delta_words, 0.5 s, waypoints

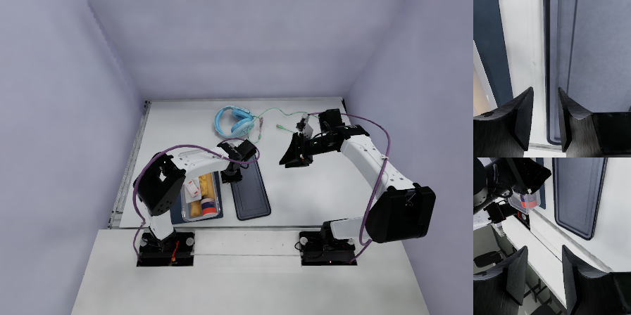R 176 644 359, -77 62 13, 63 77 9, 38. L -29 801 359, -10 95 30, 98 3 21, 26. Camera 846, 0 86 51, 100 0 0

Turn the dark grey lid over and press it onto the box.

R left 10 up 10 near 3 tipnear 2 cw 1 tipleft 13 L right 1 down 32 tipnear 1 cw 1 tipright 1 open 1
